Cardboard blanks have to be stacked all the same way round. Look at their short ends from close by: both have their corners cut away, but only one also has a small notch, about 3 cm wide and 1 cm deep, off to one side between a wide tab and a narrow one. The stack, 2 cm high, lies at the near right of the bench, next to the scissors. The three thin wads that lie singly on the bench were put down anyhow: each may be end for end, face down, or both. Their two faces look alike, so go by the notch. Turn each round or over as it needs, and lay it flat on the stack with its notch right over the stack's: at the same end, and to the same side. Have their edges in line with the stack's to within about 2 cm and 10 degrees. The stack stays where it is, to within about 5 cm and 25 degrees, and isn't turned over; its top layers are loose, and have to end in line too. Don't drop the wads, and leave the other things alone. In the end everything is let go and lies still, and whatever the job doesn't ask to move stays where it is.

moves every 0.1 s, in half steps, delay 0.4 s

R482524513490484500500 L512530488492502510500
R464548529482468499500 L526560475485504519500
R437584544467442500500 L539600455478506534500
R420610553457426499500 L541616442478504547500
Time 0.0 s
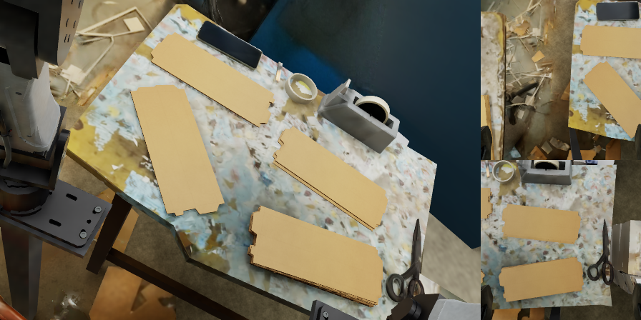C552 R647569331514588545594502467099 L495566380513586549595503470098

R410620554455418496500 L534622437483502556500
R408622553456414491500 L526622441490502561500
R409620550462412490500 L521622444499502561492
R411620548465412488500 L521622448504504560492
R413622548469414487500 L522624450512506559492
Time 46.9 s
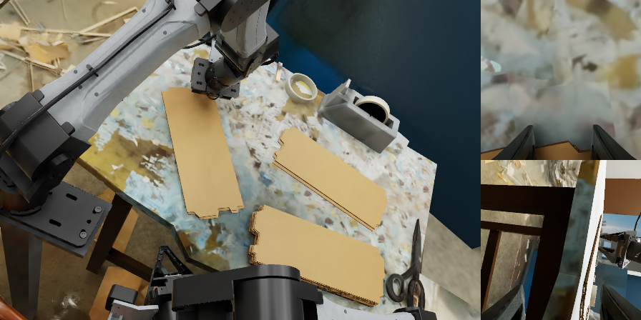C552 R541684308481531593493405530054 L555682407495591542600502507039

L518506407475524498500
L516506408476524500500
L516506408476524500500
L513506410476524500500
L512504415476522500500
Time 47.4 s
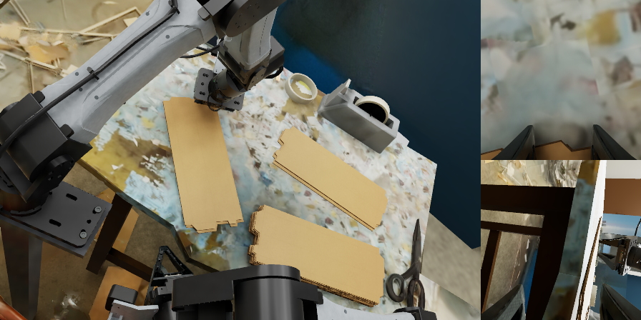C552 R541684308481531593493405530054 L558682400498591542600502500039

L510498427476520500500
L507490438476518500500
L505472448476516500500
L507456456476514500500
L508438464478514500500
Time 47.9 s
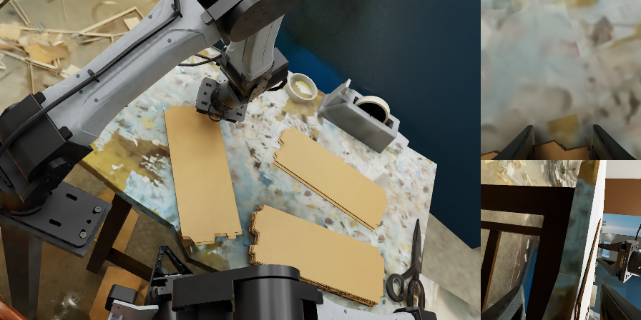C552 R541684308481531593493405530054 L560682394501591542600502494039

L510422478484512499500
L519422491491510493500
L527424503498506490500
L535428512504506485500
L535432516505504485500
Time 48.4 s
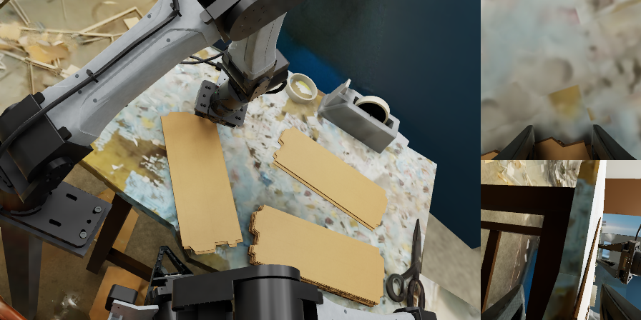C552 R541684308481531593493405530054 L559682389499594533599505489039

L538432518505504485500
L538432518505504485500
L536436520507504484500
L532448519508504486500
L521466515507502491500
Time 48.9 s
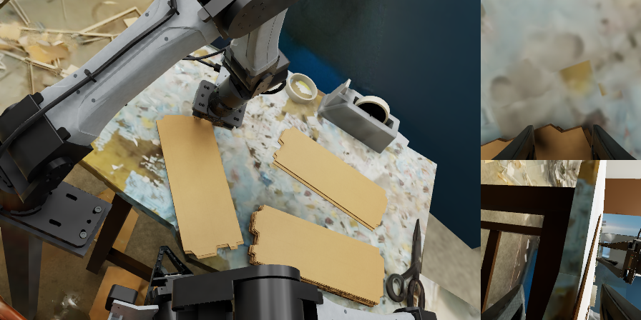C552 R541684308481531593493405530054 L557680386496596528599507488039

L511486506
hold
hold
hold
hold
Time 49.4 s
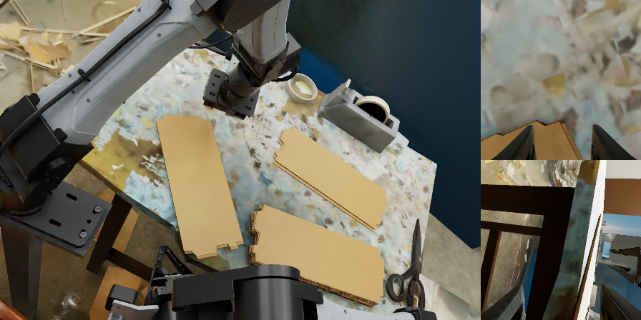C552 R541684308481531593493405530054 L561672388503595530599501486039

R493502495489488498500 L507504481496518503500
R486504492481478495500 L515504461495536505500
R477504486476466492505 L528508430491564508500
R458502479473456495505 L535508409488584510500
R448496483478466502500 L539506398488596510512
R449490487485476507500 L541506397489602508512
R454488490492484510500 L537506396491606506520
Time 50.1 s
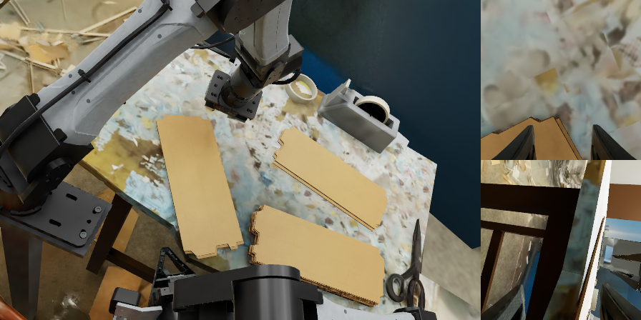C552 R542685307478535591488406533055 L563672385504596528597502477039

R462484492494490511500 L535506396490606504513
R469484495495492509500 L531510407492596501520
R473486497495494509500 L527514420494584499513
R477486498497496507500 L515524449495558497520
R484490501499498506500 L507534468495536497514
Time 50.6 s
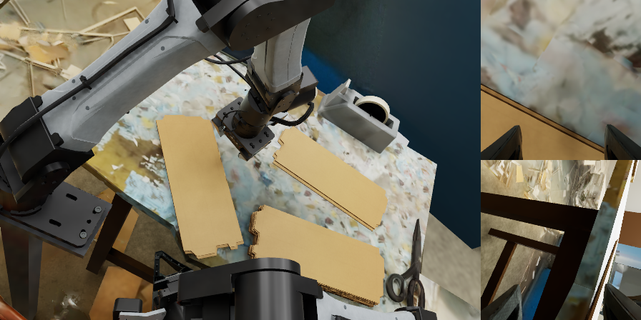C552 R540686305467544583478410539058 L571673366512598516567504426060

R492494501 L497542484496518499508
L490550490496510501500
L484554489495506505500
L480552487495502505500
L480546487495502505500
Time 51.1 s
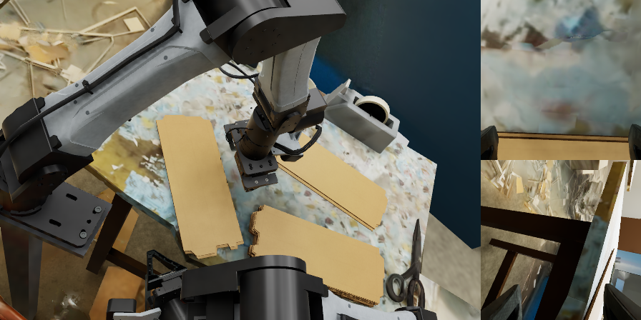C552 R536685304463544582481410540058 L577674355519598507531501405090

L482542489494500503500
L482544489495500505500
L480544487493500505500
L477544486493500507500
L480540487495500505500
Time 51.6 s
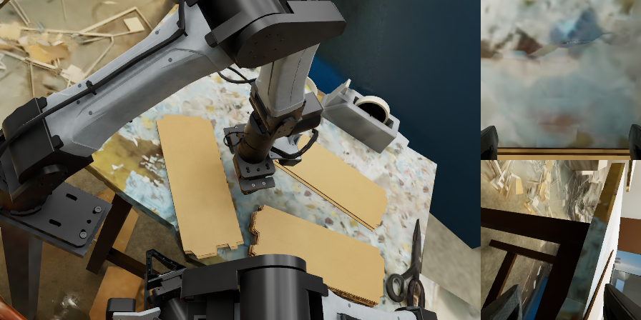C552 R536684305463544582481410540058 L577677355520598507528502404090

L480536489495500505500
L480534489495500505500
L478534488493500505500
L478534488493500507500
L477536486493500507500
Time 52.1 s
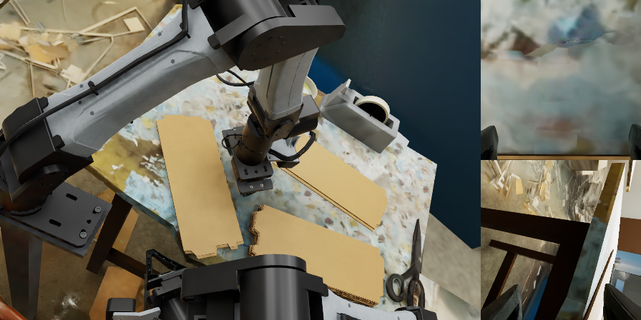C552 R536684305463544582481410540058 L577679355520598507528501404090

L480530487495500507500
L484518493
L489512496
L491510495
L491510495
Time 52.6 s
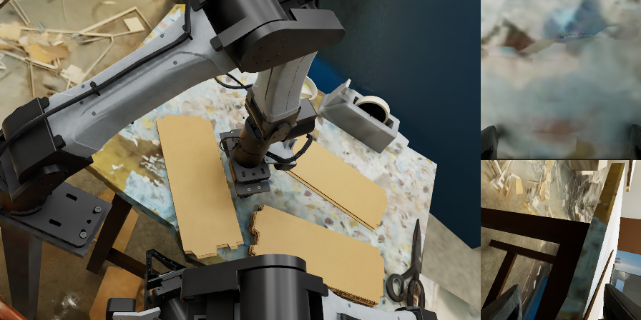C552 R536684305463544582481410540058 L576682355519598506528500404090

L491510495
L489510496
L489510496
L489512496
L491510495
L491510495
L491510495
L487510494
L483508493
L476504492
L470502489
L463500486499502504500
L456498483497504507500
L450498480497506509500
L450498478497508509500
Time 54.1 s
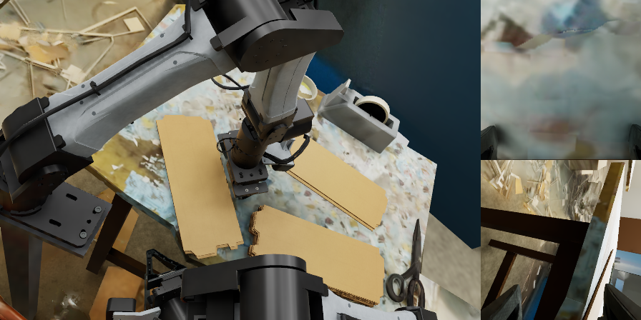C552 R536684305463544582481410540058 L576682354521598506528500404090

L448500481497510509500
L446500481497510509500
L446498483497512509500
L444498483498510511500
L444500483498510511500
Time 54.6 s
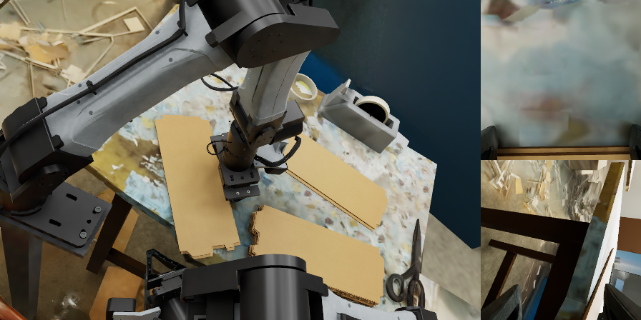C552 R536684305463544582481410540058 L572682352523597506525500403090

L445498485498510511500
L443498486497512509500
L441498486498512511500
L443498488497512509500
L447498487497512509500
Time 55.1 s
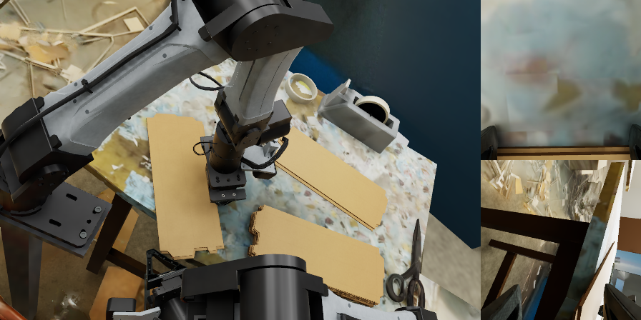C552 R536684305463544582481410540058 L566682349523597504518500402090

L449498489497510509500
L451498488497510509500
L462492490497508509500
L470486493497506509500
L485468495497502509500
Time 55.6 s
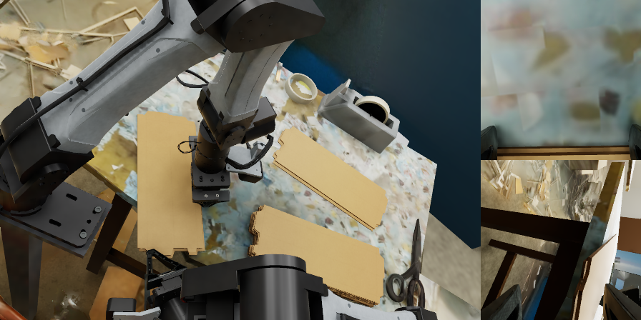C552 R536684305463544582481410540058 L559682347523597503511500401090

L496452499497500507500
L504436501
L515426505
L518440509
L518456511
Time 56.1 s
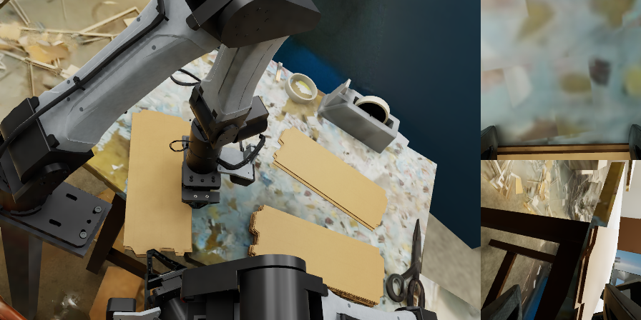C552 R536684305463544582481410540058 L555681345520598500506499400090

L512472510
L512478508
L514478512
L519476513505498495500
L519478513505498495500
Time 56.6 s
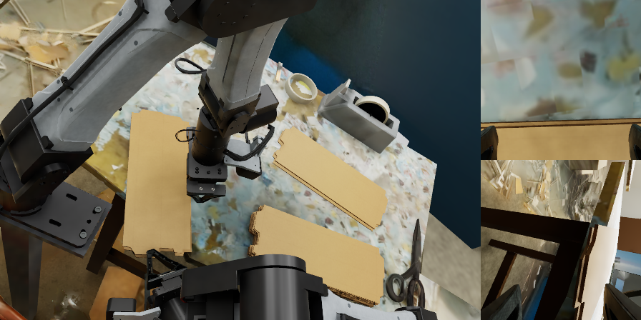C552 R536684305463544582481410540058 L554675345518598499506498400090

L516482511505498495500
L507490507
hold
hold
hold
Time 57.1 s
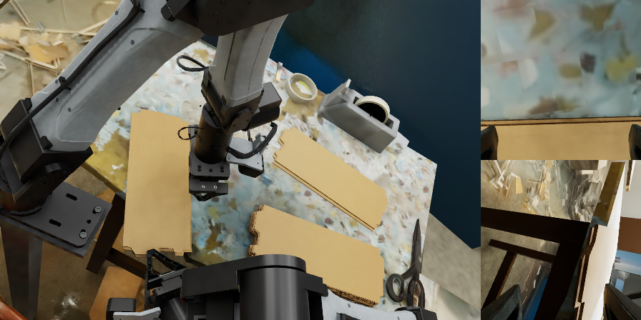C552 R536684305463544582481410540058 L555672346519598500506498400090

hold
hold
hold
L497502496
L497502496
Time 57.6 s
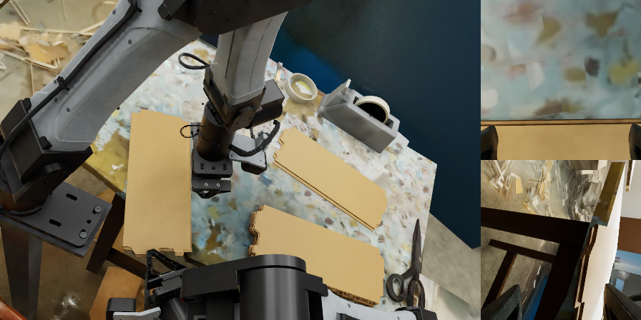C552 R536684305463544582481410540058 L556672346519598501507499400090

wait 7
R489502506 L477500498483494497500
R478502512 L453498496467488496500
R473502529498498498500 L421494487445480487500
R467500542 L401488481429472480500
R467500546497496496500 L396484463424470473495
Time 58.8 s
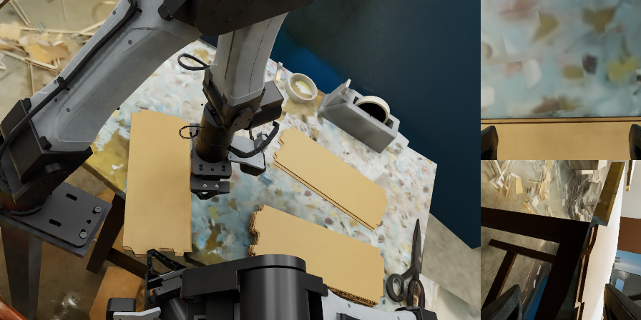C552 R536684305463544582481410540058 L555672346519598500507499400090

R465496543500492500500 L404480452425468466495
R466494524500490502500 L417476443432466461493
R473494507500490502500 L421476441436464460500
R483496493498490500487 L427478440439462462494
R485498486498492502487 L433480441443460463500
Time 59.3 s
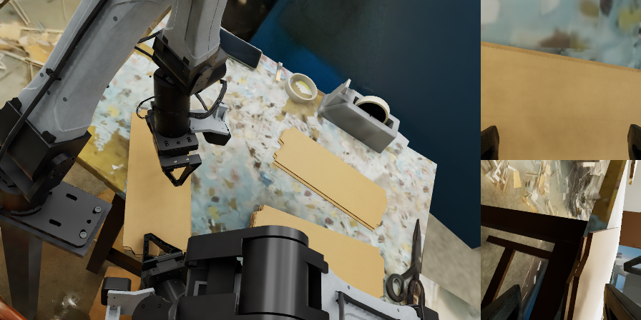C552 R534685313467545583481411541058 L538671347529593476528468409087

R489496486498492502471 L441482443449458462495
R491494483498494502478 L446482446455456463500
R491486485498494502471 L453490453461454464495
R489478486498494502481 L458494459465452463500
R489474486496492501482 L463502464471452464494
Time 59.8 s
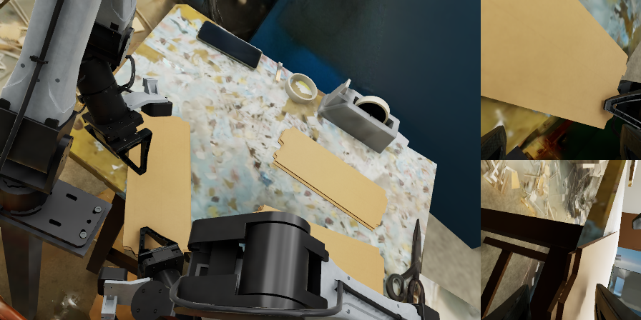C552 R533685315466545583480411540041 L520669343555574462544436437077

R491484483490488492491 L466508469476452466500
R491474481492486491500 L466516480482452467495
R489460482494486491500 L465522486484452466500
R485432482499486494500 L457528487482454465495
R481406483504488497496 L451532488479456463500
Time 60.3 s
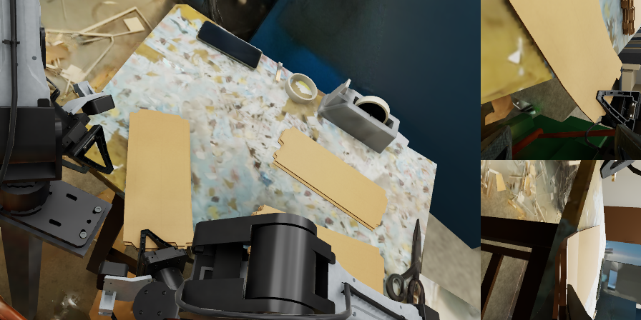C552 R532679316466538586488408536005 L507672338578557474549419469069

R481388483508488501496 L453524488479466463491
R485382484511490502497 L462512482479474461492
R490394488513492504497 L490488477482488465500
R497404492513496504497 L514472475484496468500
R497434496511498502497 L530460474487502472500
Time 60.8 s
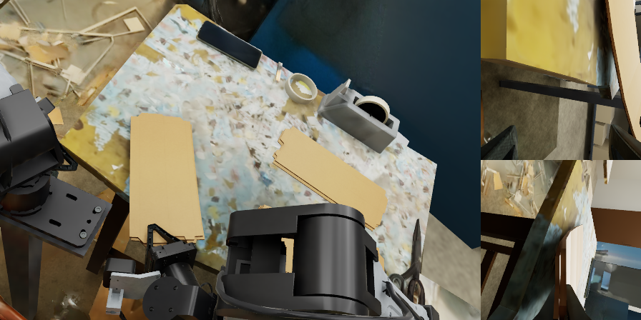C552 R532667315465539585485408536004 L493683341589545503545411491061

R496452499509500503497 L531464478490502475500
R492464499507500505497 L527470481490500477500
R492470499507500505497 L527472481490500479500
R490468500507500507497 L524474484493500481500
R488466500505500507497 L516478489494500487500
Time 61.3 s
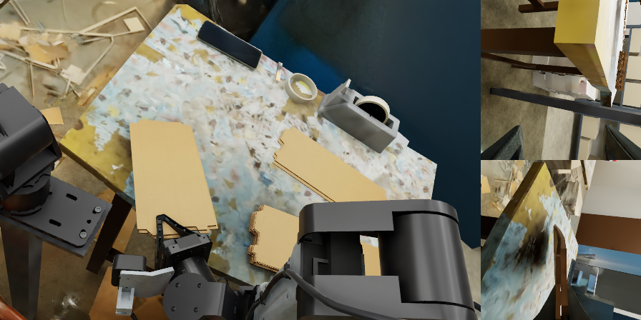C552 R533653313462535585484406531004 L487687341591539509540408499055

R488468500506500509497 L509484494496500490500
R490474500504500510497 L504490497
R494488499 L502496500
R498498500
hold
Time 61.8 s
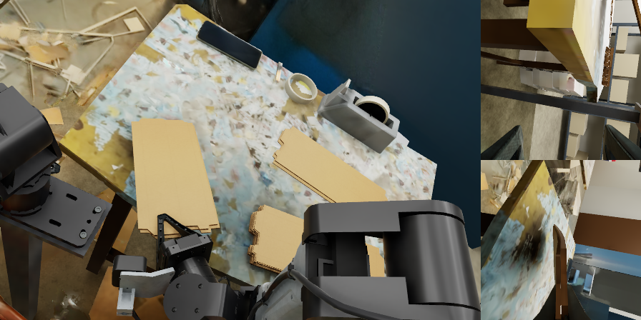C552 R532652313462534586483406530004 L490684338594532507532405501055

L498504502
hold
hold
hold
hold
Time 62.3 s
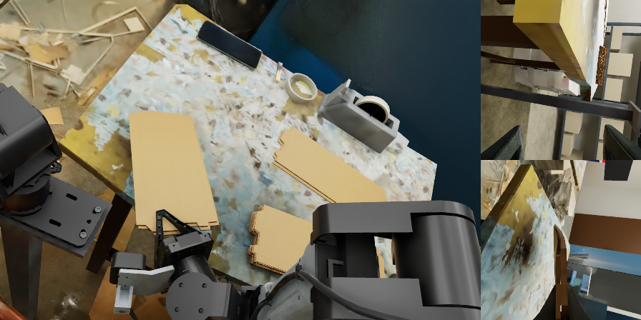C552 R531649313461532586485405528004 L491682338595530507530405502055

R520490509504514499497
R537478516508528499497
R569460524516546499497
R591446531521560502497
R610448536523566502497
R622456538522566500497
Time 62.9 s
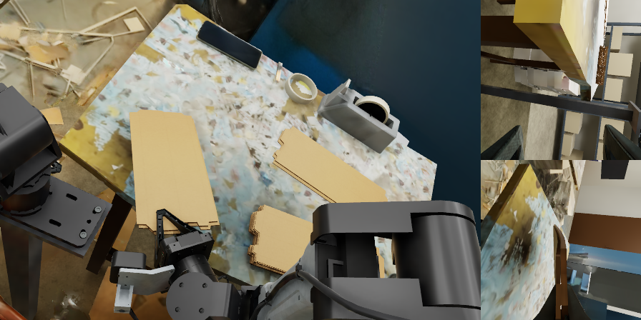C552 R532648313463531588486405528004 L491682338595530507530405502055

R629472538516562499497
R633482542510558498497
R637486539504556499497
R638484533500554498497
R638476525498556498497
